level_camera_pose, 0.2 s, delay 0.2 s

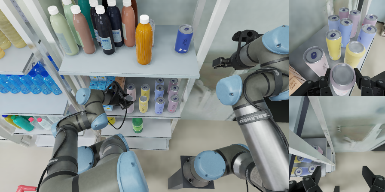R 362 557 501, 1 87 49, 100 2 -5, 88. L -84 842 505, 62 69 37, 52 0 -86, 54. Camera 983, 1 85 53, 100 -1 0
R590639375501587549600502495088 L479710376562569537552500414054

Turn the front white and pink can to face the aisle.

L479710376531571563590500456014
